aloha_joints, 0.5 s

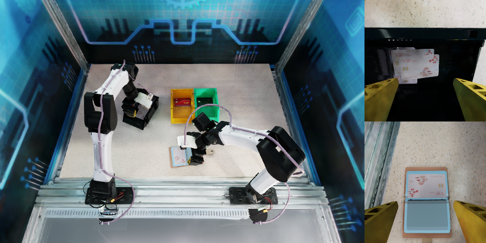R joints 43 91 47 -25 -27 -50, 186 -28 50, -8 56 -83, 99 14 0, 90. L joints -8 131 112 -74 10 106, 422 219 59, -9 -16 -98, -91 41 1, 91. Camera -172 2 942, 50 0 -87, 0 -100 1
[-0.135, 2.282, 1.949, -1.300, 0.180, 1.855, 0.98, 0.752, 1.591, 0.823, -0.435, -0.479, -0.865, 0.97]

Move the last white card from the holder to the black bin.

[-0.096, 1.943, 1.706, -1.146, 0.259, 1.884, 0.98, 0.752, 1.591, 0.824, -0.435, -0.479, -0.865, 0.98]
